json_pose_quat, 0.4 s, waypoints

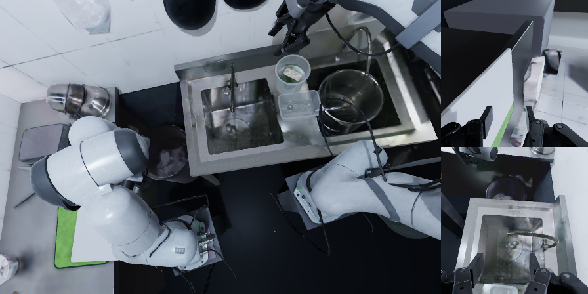R 411 -229 502, 16 50 -85, 98 -17 9, 61. L 190 557 101, -69 67 -29, -31 9 95, 47. Camera 18 3 1024, 29 2 -96, -32 -94 -12
{"right": {"position": [0.411, -0.229, 0.502], "rotation": [0.141, -0.727, -0.629, -0.234], "gripper": 0.061}, "left": {"position": [0.190, 0.557, 0.101], "rotation": [0.192, 0.367, -0.714, -0.565], "gripper": 0.047}}

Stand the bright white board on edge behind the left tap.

{"right": {"position": [0.385, -0.179, 0.528], "rotation": [0.173, -0.734, -0.610, -0.243], "gripper": 0.067}, "left": {"position": [0.190, 0.550, 0.105], "rotation": [0.201, 0.265, -0.724, -0.605]}}
